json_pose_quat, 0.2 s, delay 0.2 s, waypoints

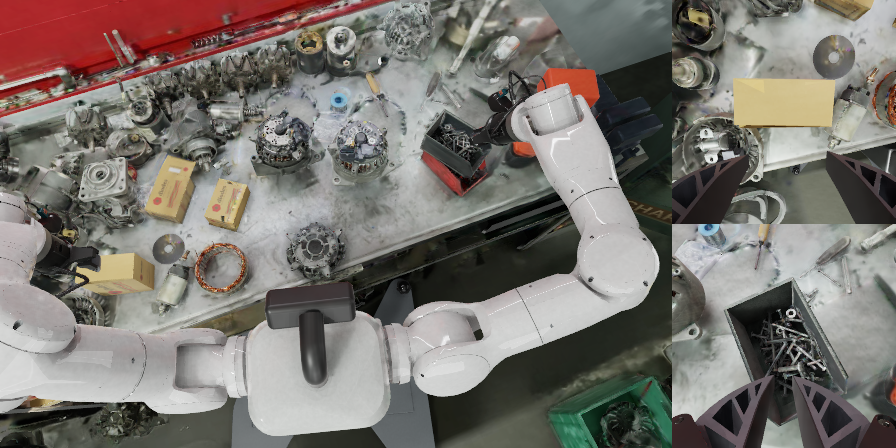R 488 -415 212, 40 24 -89, 38 -92 -8, 15. L 236 495 233, 0 0 -100, 3 -100 0, 70. Camera -48 -31 1150, 35 -2 -94, -9 -100 -1
{"right": {"position": [0.488, -0.415, 0.212], "rotation": [0.082, -0.954, -0.178, -0.225], "gripper": 0.015}, "left": {"position": [0.236, 0.495, 0.233], "rotation": [0.001, -1.000, -0.015, -0.001], "gripper": 0.070}}

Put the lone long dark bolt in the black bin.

{"right": {"position": [0.420, -0.419, 0.272], "rotation": [-0.034, -0.965, -0.180, -0.188], "gripper": 0.016}, "left": {"rotation": [0.000, -1.000, -0.015, -0.001], "gripper": 0.071}}
